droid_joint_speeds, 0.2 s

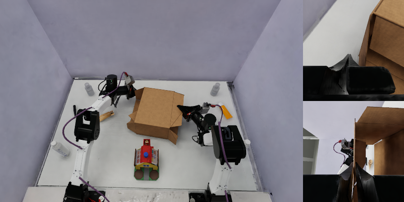R joints 2 116 41 77 -32 91, 451 -174 143, 84 55 3, 3 1 -100, 3. L joints -10 148 118 5 58 20, 600 72 71, 34 -91 -24, -93 -36 4, 0. Camera -86 -35 980, 56 2 -83, 2 -100 -1

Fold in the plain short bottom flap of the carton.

[0.00, 0.01, 0.00, 0.00, 0.00, 0.00, 1.00, 0.00, -0.28, -0.51, 0.23, -0.02, 0.01, 0.99]
